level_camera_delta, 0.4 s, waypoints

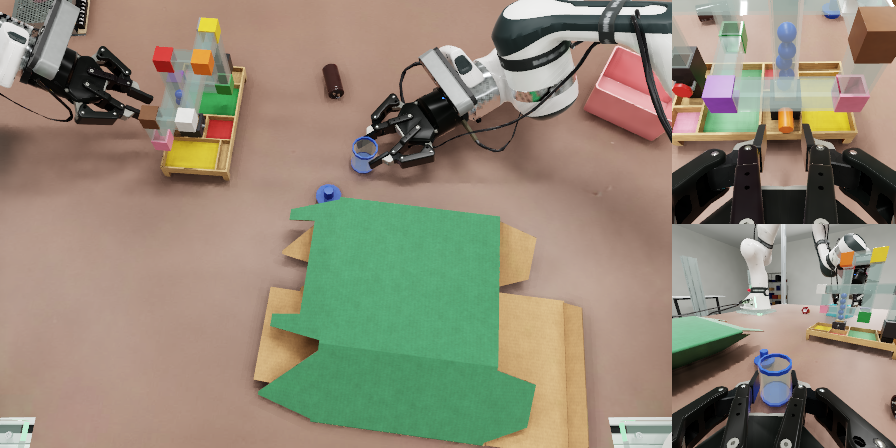R 63 796 474, -86 22 -45, -46 1 89, 42. L -311 746 529, 79 61 -7, -9 0 -100, 32. Camera 834, 1 92 40, 100 -1 0

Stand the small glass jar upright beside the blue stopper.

R501507500501499499466 L500500500500500500499
